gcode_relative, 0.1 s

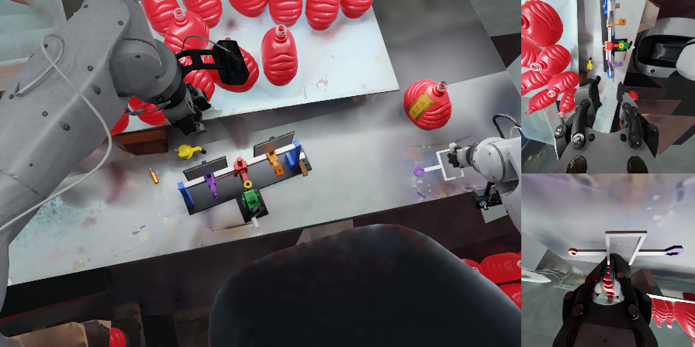R 398 -526 88, 37 -15 -92, 6 99 -14, 4. L 494 59 390, 0 -24 -97, -99 -10 3, 26. Camera 163 35 1042, 31 -8 -95, -26 -97 0

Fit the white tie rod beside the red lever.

T1 G91 G1 X2.9 Y4.4 Z6.4 A-2.1 B-1.1 C3.4 S0.0
T2 G91 G1 X0.0 Y0.0 Z0.0 A0.0 B0.0 C0.0 S27.0
